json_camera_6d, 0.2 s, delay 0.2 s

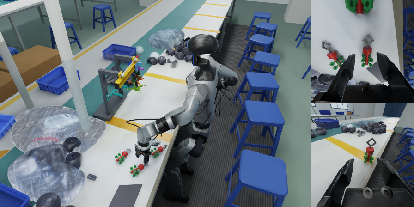R 254 -157 1493, -20 -39 90, 98 -16 15, 53. L -64 266 1009, -10 83 55, 64 48 -60, 46. Camera 893, 0 -78 -63
{"right": {"position": [0.254, -0.157, 1.493], "rotation": [-0.083, -0.909, -0.409, 0.977, -0.156, 0.148], "gripper": 0.053}, "left": {"position": [-0.064, 0.266, 1.009], "rotation": [0.758, -0.295, 0.582, 0.644, 0.480, -0.596], "gripper": 0.046}}

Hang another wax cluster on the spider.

{"right": {"position": [0.271, -0.156, 1.503], "rotation": [-0.019, -0.927, -0.376, 0.989, -0.073, 0.131], "gripper": 0.054}, "left": {"position": [-0.064, 0.266, 1.009], "rotation": [0.757, -0.295, 0.582, 0.645, 0.480, -0.595], "gripper": 0.046}}
